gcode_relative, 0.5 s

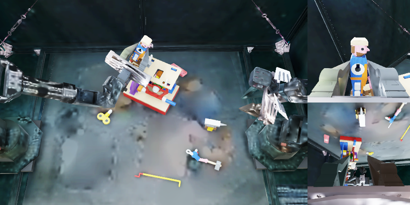R 59 -303 223, 22 63 -75, -95 32 -1, 36. L 241 7 250, 89 -46 -1, -43 -84 -33, 31. Camera -313 -21 961, 45 -1 -89, -1 -100 1

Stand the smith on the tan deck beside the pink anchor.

T1 G91 G1 X0.0 Y0.0 Z0.0 A0.0 B0.0 C0.0 S34.8
T2 G91 G1 X-0.2 Y-0.2 Z-3.1 A0.0 B0.0 C0.0 S0.0
